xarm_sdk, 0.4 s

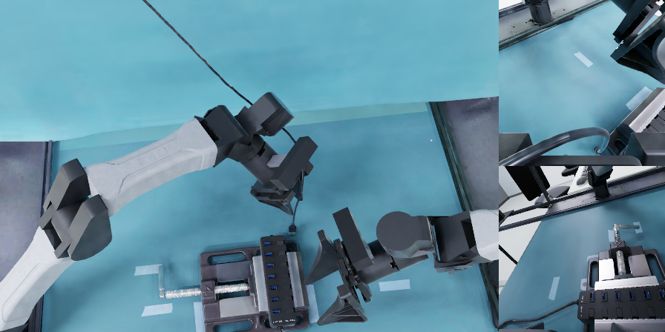R -20 -86 114, -21 90 -38, 94 7 -34, 74. L 166 -76 85, -52 -62 -59, -76 65 -1, 32. Camera -150 45 963, 42 -5 -91, -12 -99 0
right.set_servo_cartesian([-20.4, -86.3, 114.1, -138.8, -59.4, 57.5])
right.set_gripper_position(846)
left.set_servo_cartesian([166.2, -75.8, 84.9, -179.4, -53.9, -131.1])
left.set_gripper_position(367)

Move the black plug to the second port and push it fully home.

left.set_servo_cartesian([152.4, -71.0, 56.2, -184.4, -55.5, -134.9])
left.set_gripper_position(378)
